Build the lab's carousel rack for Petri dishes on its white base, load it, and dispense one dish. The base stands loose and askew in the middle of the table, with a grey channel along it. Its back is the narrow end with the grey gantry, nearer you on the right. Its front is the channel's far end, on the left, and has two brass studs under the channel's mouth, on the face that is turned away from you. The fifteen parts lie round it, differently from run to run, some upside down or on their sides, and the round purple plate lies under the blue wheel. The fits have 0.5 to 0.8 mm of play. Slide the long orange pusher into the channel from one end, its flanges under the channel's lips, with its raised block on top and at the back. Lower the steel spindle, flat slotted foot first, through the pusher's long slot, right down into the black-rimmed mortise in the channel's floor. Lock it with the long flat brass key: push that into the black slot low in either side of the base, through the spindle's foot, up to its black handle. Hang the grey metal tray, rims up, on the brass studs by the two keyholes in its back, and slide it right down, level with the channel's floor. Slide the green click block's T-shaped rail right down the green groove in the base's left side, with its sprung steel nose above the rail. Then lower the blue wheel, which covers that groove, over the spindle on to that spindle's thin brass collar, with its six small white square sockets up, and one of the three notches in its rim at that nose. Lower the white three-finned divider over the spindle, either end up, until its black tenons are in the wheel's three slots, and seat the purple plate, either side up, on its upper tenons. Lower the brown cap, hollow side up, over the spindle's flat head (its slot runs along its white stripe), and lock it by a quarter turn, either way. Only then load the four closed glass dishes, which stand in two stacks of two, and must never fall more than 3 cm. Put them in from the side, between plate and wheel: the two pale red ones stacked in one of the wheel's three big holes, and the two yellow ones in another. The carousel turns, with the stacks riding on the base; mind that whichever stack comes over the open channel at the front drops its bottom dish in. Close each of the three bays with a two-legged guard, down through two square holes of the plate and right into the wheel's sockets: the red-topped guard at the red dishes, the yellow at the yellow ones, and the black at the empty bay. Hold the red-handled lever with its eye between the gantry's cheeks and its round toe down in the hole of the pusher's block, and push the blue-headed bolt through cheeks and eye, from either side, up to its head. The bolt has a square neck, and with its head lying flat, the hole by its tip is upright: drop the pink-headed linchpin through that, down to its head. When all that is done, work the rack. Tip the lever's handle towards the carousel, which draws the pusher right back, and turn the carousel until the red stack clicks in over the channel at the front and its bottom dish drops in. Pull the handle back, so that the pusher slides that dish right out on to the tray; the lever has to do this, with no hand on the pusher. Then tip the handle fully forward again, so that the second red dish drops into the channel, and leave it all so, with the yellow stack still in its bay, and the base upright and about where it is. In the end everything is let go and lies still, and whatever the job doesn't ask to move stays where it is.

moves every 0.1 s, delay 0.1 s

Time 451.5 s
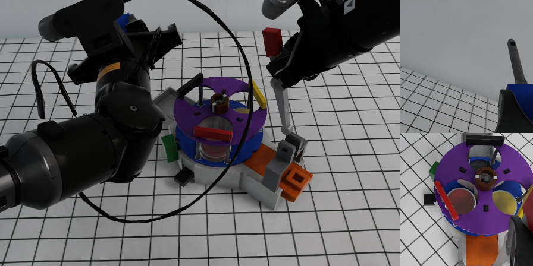C550 R521578346451577541564500577012 L470569359483512598594471519024

hold
hold
hold
hold
hold
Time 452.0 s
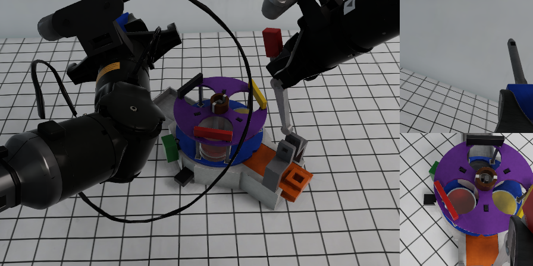C550 R521578346451577541564500577012 L470569359483511598594471520024

hold
R501502500499499500504
R501504499498499500500
R502506499497499499500
R502507498496500500500
R502505498497500500500
